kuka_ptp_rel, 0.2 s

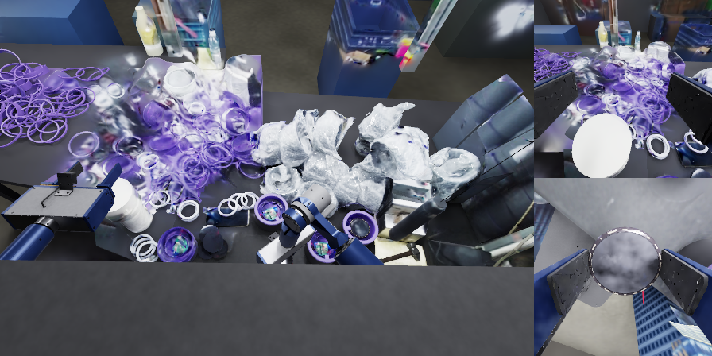R joints -83 98 46 -86 0 97 7, 304 -70 100, -1 0 -100, 61 -80 -1, 66. L joints -44 -88 109 -145 32 34 -21, 449 391 349, 93 -2 -36, -2 -100 0, 86. Torso joints 692. Base. Head 0 60. Camera 119 -3 876, 51 -2 -86, 1 -100 3

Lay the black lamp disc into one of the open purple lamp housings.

R: PTP_REL {A1 1.05, A2 -2.65, A3 1.33, A4 -5.74, A5 1.99, A6 4.32, A7 -0.89}
R: GRIP(55.1)
